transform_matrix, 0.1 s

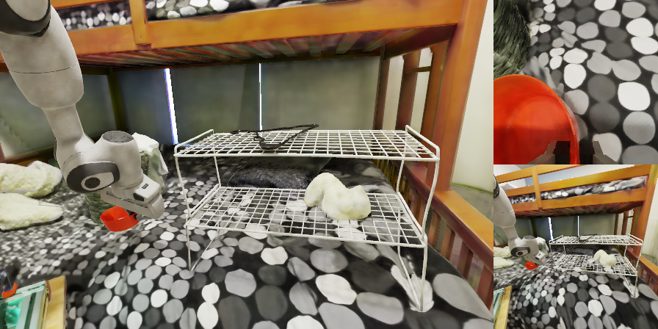R 328 364 111, 5 34 -94, 65 -73 -23, 6. Camera 251 -450 491, 50 82 -30, 85 -53 -4
matrix: 0.761 0.647 0.048 0.328 0.598 -0.728 0.336 0.364 0.252 -0.227 -0.941 0.111; gripper: 0.006

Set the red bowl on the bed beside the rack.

matrix: 0.761 0.648 0.046 0.328 0.599 -0.727 0.336 0.364 0.251 -0.228 -0.941 0.098; gripper: 0.002
